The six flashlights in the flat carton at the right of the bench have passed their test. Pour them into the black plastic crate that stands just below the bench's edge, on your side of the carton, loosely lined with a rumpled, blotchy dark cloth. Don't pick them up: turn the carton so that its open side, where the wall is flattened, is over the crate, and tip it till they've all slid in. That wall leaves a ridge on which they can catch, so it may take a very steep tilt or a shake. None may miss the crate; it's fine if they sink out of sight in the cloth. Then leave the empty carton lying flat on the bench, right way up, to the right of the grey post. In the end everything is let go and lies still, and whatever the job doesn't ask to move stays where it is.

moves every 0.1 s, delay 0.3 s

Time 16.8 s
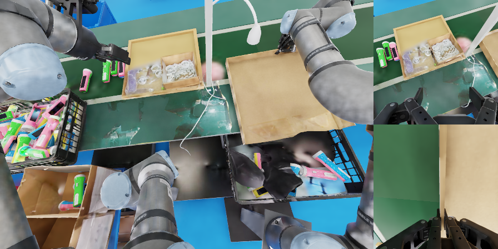C565 R599673427462592508507512401007 L432587350514588545596499472087

R499514502497500499522
R499509501498500500522
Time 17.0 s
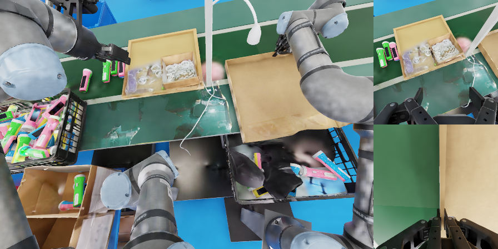C565 R599678429462592504507507400007 L432587350514588545596499472087

R499506500499500500513
R499505500
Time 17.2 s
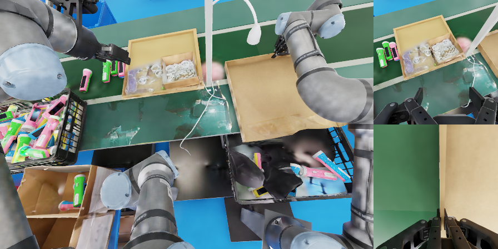C565 R599680429462593503507506400023 L432587350514588545596499472087

R499504500
R499503500
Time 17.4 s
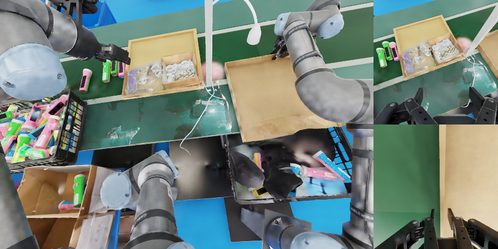C565 R599680429462593502507505400029 L432587350514588545596499472087

R499503500
R499503500
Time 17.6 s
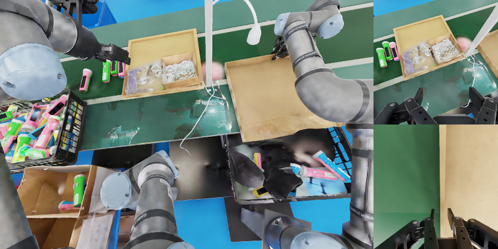C565 R599681429462593502507505400029 L432587350514588545596499472087

R499503500
R499503500
R499502500
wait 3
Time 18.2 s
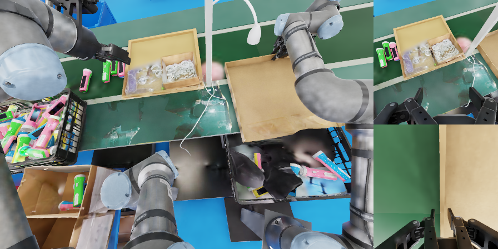C565 R599681429462593502507505400029 L432587350514588545596499472087

hold
R500495497500500500540
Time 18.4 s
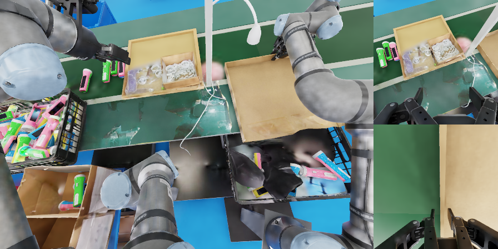C565 R598681429462593502507505400029 L432587350514588545596499472087

R501490495500500500540
R501475488500500500540
R502459483500500500540
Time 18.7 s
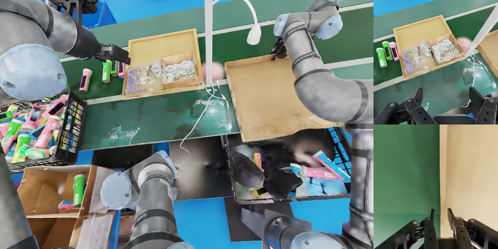C565 R598681429462593502507505400029 L432587350514588545596499472087

R503446469501500500540
R505438456500500500529
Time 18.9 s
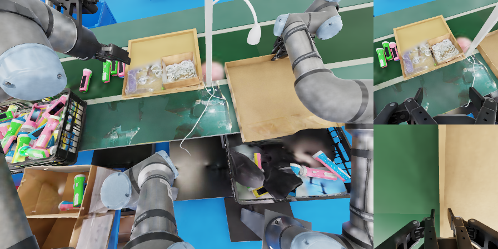C565 R598680428462593502507504400050 L432587350514588545596499472087

R506439448501500500518
R506443445501500500518
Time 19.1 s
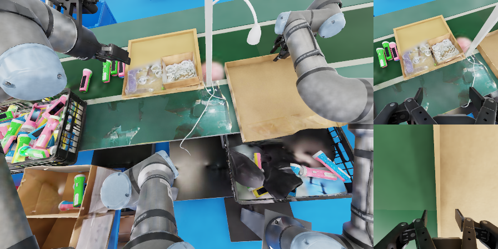C565 R598674425462593501507504400069 L432587350514588545596499472087

R505455453501500500507
R504466461
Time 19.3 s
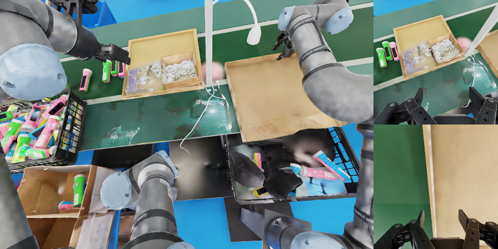C565 R599667419462593502507504400083 L432587350514588545596499472087

R503477474
R503486484
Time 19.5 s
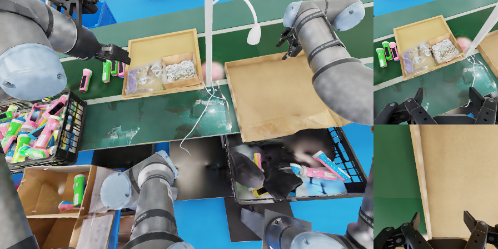C565 R599661413462593502507505400087 L432587350514588545596499472087

R502491492
R502494496
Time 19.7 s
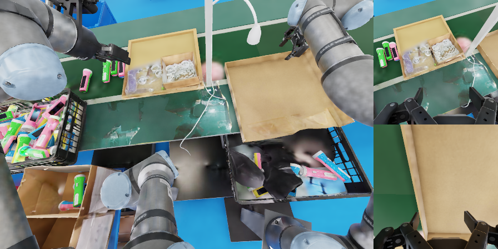C565 R599658410462593502507505400087 L432587350514588545596499472087

R502496498
R502497499
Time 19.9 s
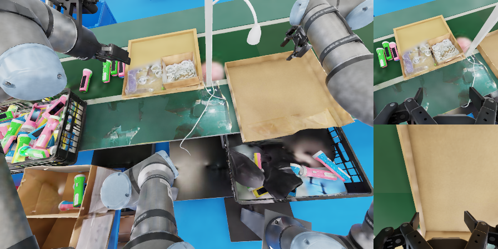C565 R599657408462593502507505400087 L432587350514588545596499472087

R502497499
R501497499
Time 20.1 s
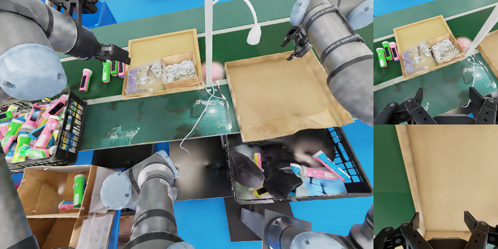C565 R599657408462593502507505400087 L432587350514588545596499472087

R501498500
hold
hold
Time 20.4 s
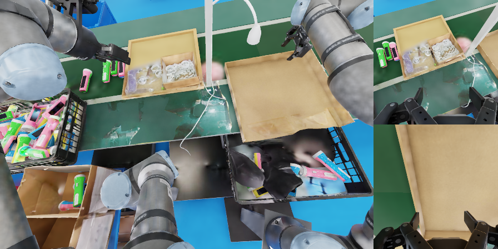C565 R600656408462593502507505400087 L432587350514588545596499472087

hold
hold
